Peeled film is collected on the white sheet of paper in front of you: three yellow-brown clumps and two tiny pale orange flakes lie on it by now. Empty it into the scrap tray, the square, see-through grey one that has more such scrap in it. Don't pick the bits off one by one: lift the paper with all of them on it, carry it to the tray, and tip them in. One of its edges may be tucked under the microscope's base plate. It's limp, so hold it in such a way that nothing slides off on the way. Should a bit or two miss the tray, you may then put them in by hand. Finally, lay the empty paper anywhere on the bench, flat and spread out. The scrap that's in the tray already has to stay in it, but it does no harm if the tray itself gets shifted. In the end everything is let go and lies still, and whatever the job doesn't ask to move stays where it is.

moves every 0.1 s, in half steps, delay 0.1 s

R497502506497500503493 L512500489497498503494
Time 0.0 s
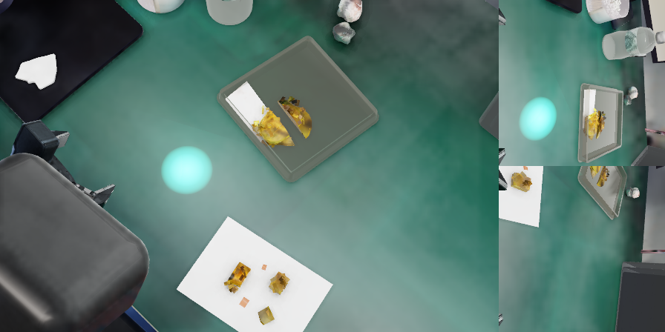C570 R530780284542558569585500448107e460719181 L442781358561558553566500424107e352719273

R493502513493502504493 L525502479494496505494
R485502528486502508475e542530510 L562500455487490510475e526538519
R478506540480502514479e556550527 L588502436481484515478e556562521
R480508549480500514466 L610498424480488514466
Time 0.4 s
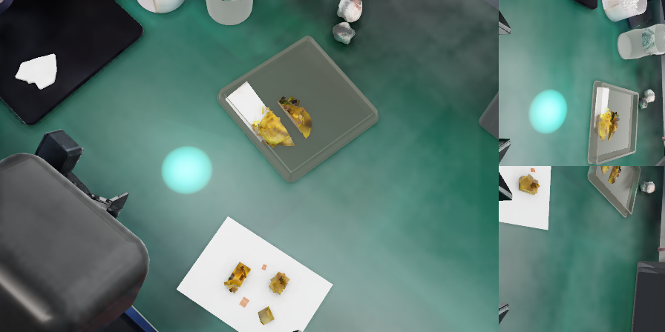C570 R527783285540568562584500446089e463724184 L447784351551568553571501430090e357723273

R482510550483502514477 L612502424478486512477
R485518548483504514467 L609510429478484512467
R487522545480504514477e534560591 L607520429478484512477e583566570
R490524539484502512476e533546576 L589528446485490514475
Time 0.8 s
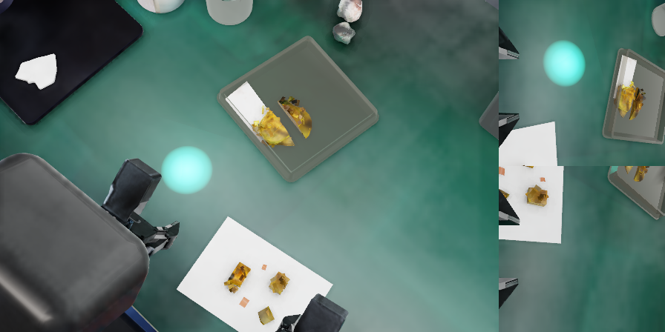C570 R522789292532582548583500444049e469736197 L467787334536582545579499439050e377736275

R501522533490502507486 L579536450487492512486e562540565
R497518520496502504492 L559526466493496504492
R495510513 L534518484
R498506504e516502496 L514508492e502506520
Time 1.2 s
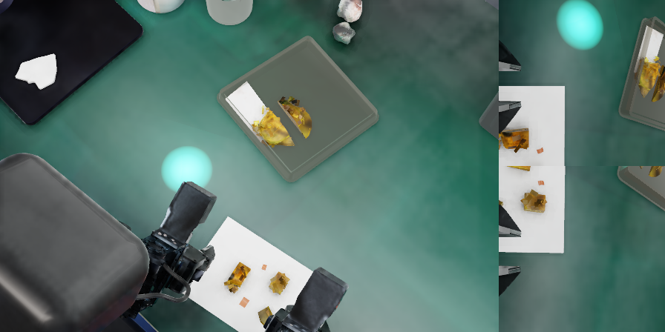C570 R521793296528586542582500443031e473741208 L480793325528587541583500444032e386743285

Re516502496 L509500497e497506520
R507500499 L503500506
R504500502
hold
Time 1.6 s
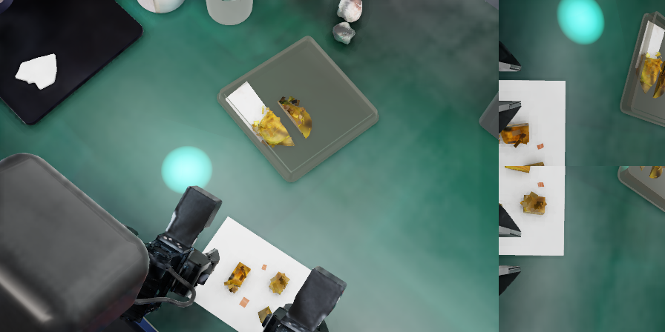C570 R521793297528586542582500443030e474741207 L481794324528587540583500444031e387744287

hold
hold
hold
hold
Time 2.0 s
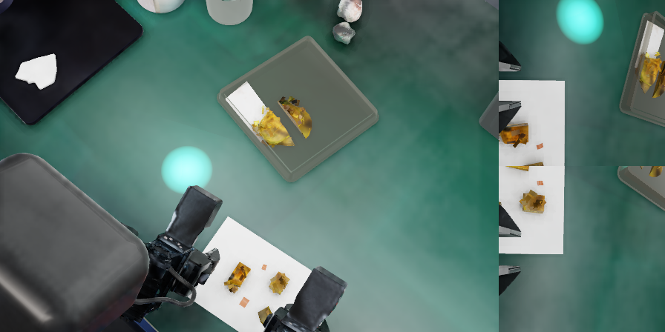C570 R521794297528586542582500443030e475741207 L481794325528587541582500443031e387744289

R501510504 L501508504
R504520507 L503518509
R504536507 L504534513e493508542
R504548510e536502491 L505546517e491510555
R501546507e540500490 L502542514
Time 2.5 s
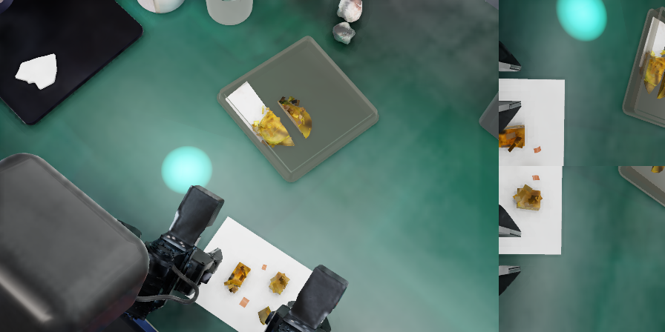C570 R522799299529586542582501443030e476742207 L482799326528587540583499444031e386745292

R507538499 L503532506
R501524499 L501522501e493504534
R499516499 L500514500e492504541
R497508500497498500470e517500495 L501506504503502500469
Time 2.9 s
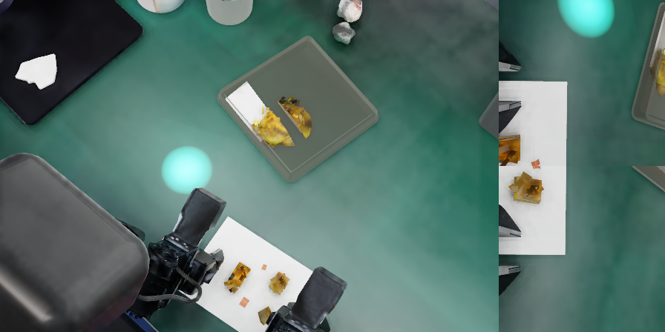C570 R522805299529586542582500443030e481741205 L482805327528587540583499444031e385746298

R499502499497498500470e517500495 L501500501503502500469
R507502496499500499482 L499502501501500501482
R500502497500500500492 L500502500500500500493
R500502497500500500492 L500502500500500500493
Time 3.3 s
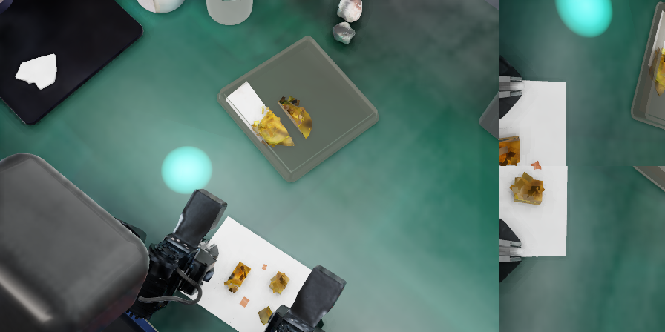C570 R522805300528587541582500443009e483741205 L482805328528587541582500443009e385746301

R500502497500500500492 L500500500500500500493
hold
hold
hold
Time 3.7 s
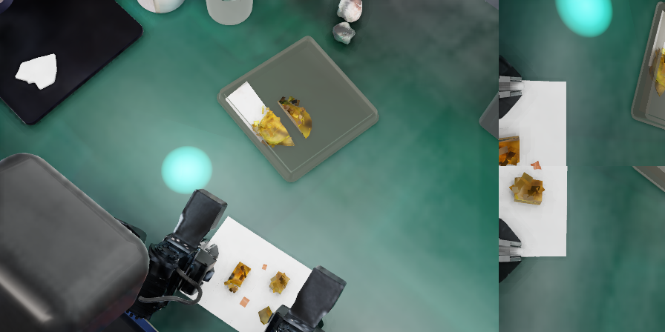C570 R522805300528586542582500443009e483741205 L482805328528587541582500443009e385746301

hold
R501494499 L500492500
R501484499 L500484500
R497460503 L503460500
R494438511 L506440500e505502517
R501416533507500496492e511508520 L515418516506500495493e508504526
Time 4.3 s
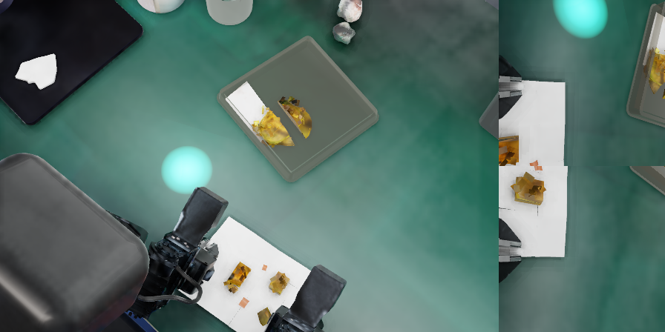C570 R522801299528587540583499444009e482742206 L482800327528587541582500443009e385746301

R507400551514500492492e518512527 L524402537513502490493
R525414570516500488492 L528414564514500489493
R527430590516500491492 L532432586514498489493
R528452605511500495492 L531456603510498493493
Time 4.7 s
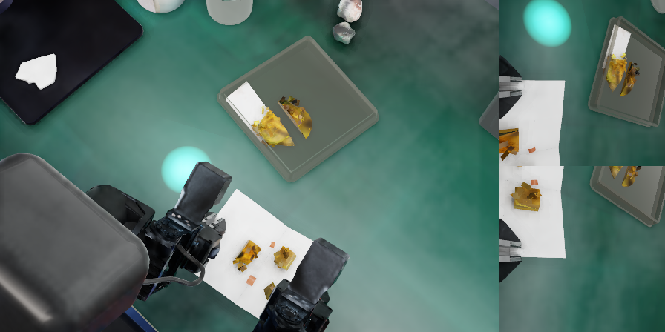C570 R524785308533583546582499443009e485744213 L487784335533582546582500442009e388747307

R532468613509500497492e551516600 L534472608506500495493
R532480615507500499492e562506595 L532484615
R539486614504500496492 L532490615
R535488616 L534494614504500499493
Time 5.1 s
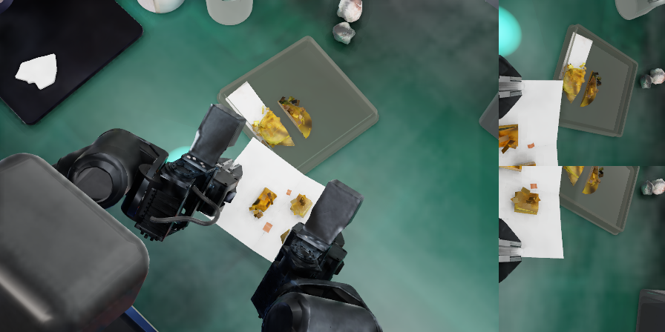C570 R530782329535580548582499443009e493746231 L494780355535580548581499442009e396746319

R532486615506500497492 L534494614506500497493e532480586
R531486614507502499492e560478581 L534494614e530474587
R531488614e564470580 L534494614
R538490610502500496492 L535492610504500499493
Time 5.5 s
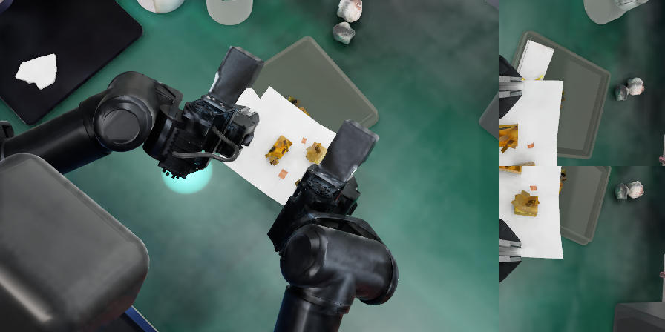C570 R537782353536579550581500441009e503743251 L502781380537579549581499441009e404742336

R537486611504500496492 L531492611
R528484614506498497492 L531492611504500499493
R531486614e546438589 L532492613
R524486598e547436576 L529492594506500500493
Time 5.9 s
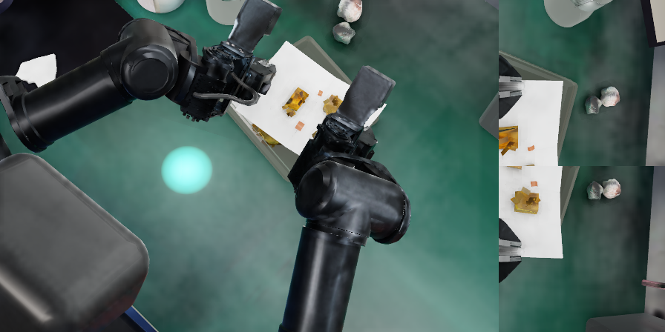C570 R544782371537578550581500441009e510735265 L507781399538578550581499441009e411736346

R525482578503500494492 L523490574
R517486553 L514494547
R506488536 L509494530
R502490520 L507496513e501488516
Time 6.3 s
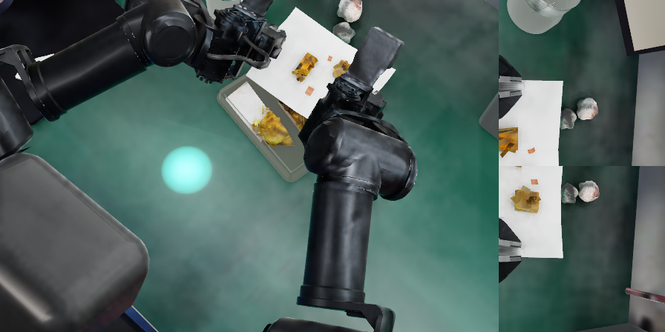C570 R548782384538577551580499441009e517726276 L511780412538577551581500441009e416730353

R500490511 L504496504e497492511
R496492507 L498496504
R496492507
R496492507
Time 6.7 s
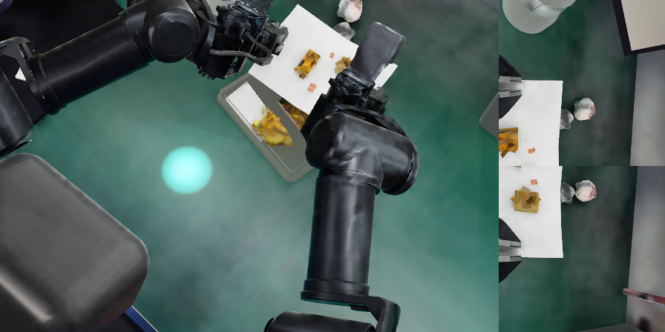C570 R549781385539577551580499441009e518724278 L512780413538577551581500441009e417729354

R497494506
R496496504
R497498503
hold
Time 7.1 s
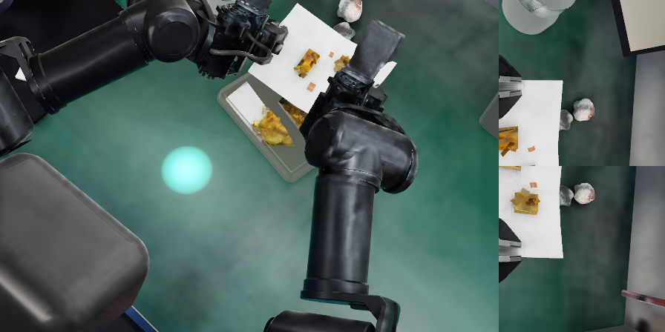C570 R548781386538577552581499441009e517724278 L512780413538577552581500441009e417729355

hold
hold
R500494500509500495492 L500494500507500493493
R501488501517500489492 L501488501516500488493
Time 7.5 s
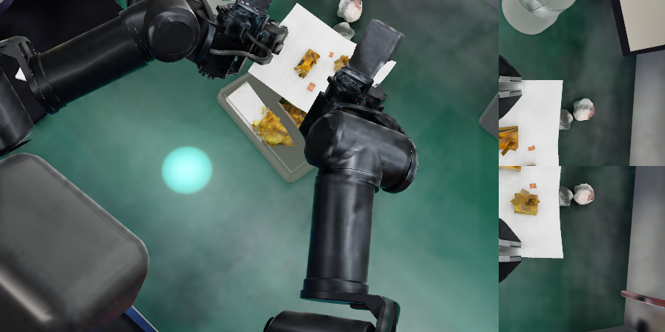C570 R548779387539575553581500441009e518725277 L512779414539576553581500441009e416729354

R500494494522500482492 L496498493523500484493
R499496490525500479492e514532442 L495498489526500481493
R493498490526498481492e516526444 L492502486526502481493
R502500487525498477492 L495502489527502480493
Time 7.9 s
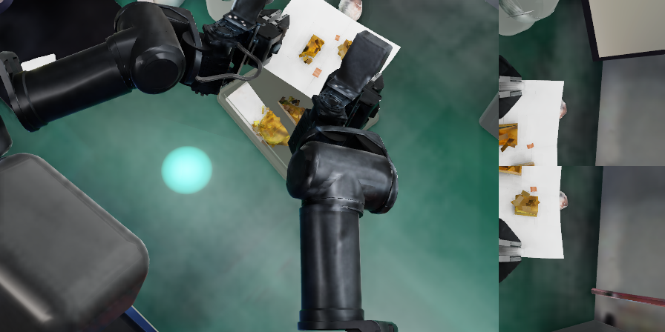C570 R548775388548558566580501440009e518730269 L513774415548558566581500442009e409733351

R496502490522498479492 L493506487523502484493
R492508488519498485492 L492512483517502486493
R493506487517500486492 L492508486517500486493
R495510486516500485492e501508480 L489512486517500486493
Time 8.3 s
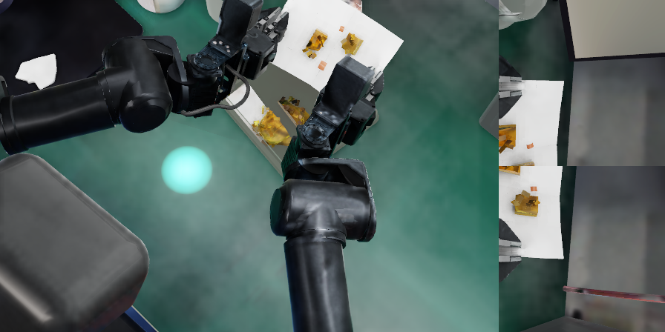C570 R548772387555538575581500441009e517734262 L513771414555538575581499441009e402737346

R493510487517500486492e500506486 L490514487517500486493
R497510489517500484492 L492516486517500489493
R497510491513500488492 L493514487513502490493
R493514493507500493492 L495516489509502495493
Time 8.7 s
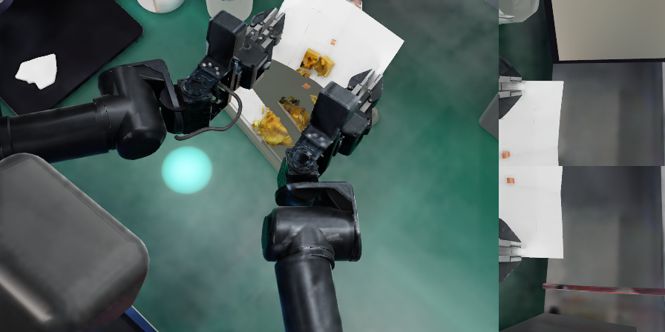C570 R548771386558520579580500441009e516736260 L512770413558520579581499441009e401739342

R497508497 L496514493
R497510497e507496502 L499514493
R499504499e508496500 L497512494
L497510494
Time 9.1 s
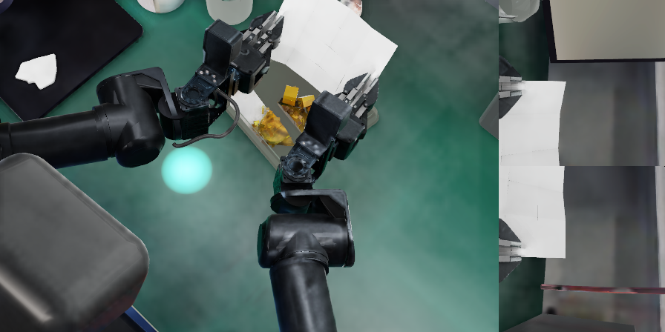C570 R547772385558517579580500441009e515736260 L511771413558517580581500441009e401740341

R503504497 L497508494
R500504497 L499506496
L500504497
hold
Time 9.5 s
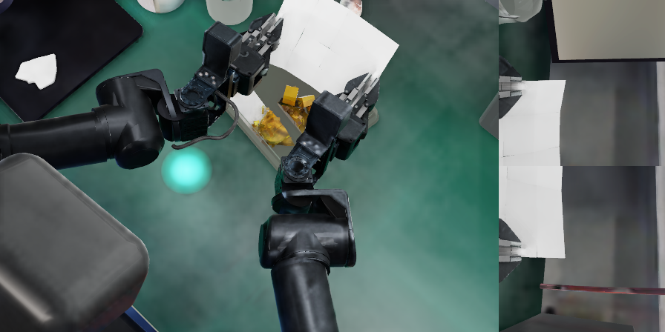C570 R547772385558517579581499441009e515736260 L511772412558517579581500441009e401740341

hold
hold
hold
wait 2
R498484486496500504492 L496486484494500503493
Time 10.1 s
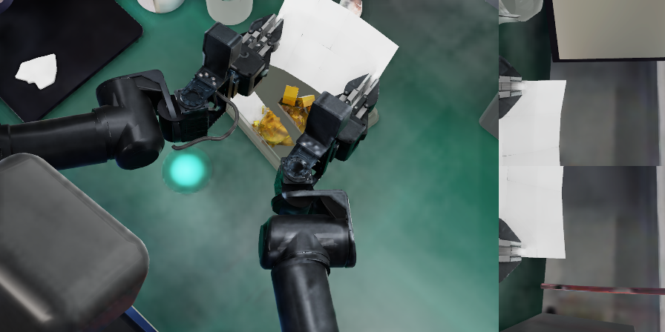C570 R547773385558517579581499441009e516736259 L511772412559517579580500441009e400740341

R494470470491500505492 L494470470491500505493
R488466432484498512492 L485464435483500511493
R480476398473498520492 L477474400474498519493
R479490385471498522492 L478486383471500519493
